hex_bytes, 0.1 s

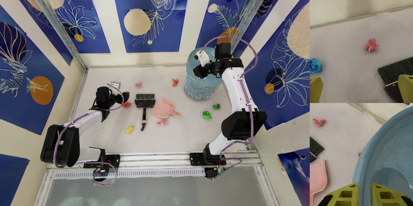R 226 567 550, -41 71 58, 79 -4 62, 8. L -224 701 505, 28 43 86, 95 -1 -31, 84. Camera 846, -1 86 51, 100 1 0

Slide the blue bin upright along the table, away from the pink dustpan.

81389B8317DB7FE81CFFF80080080080080080026D
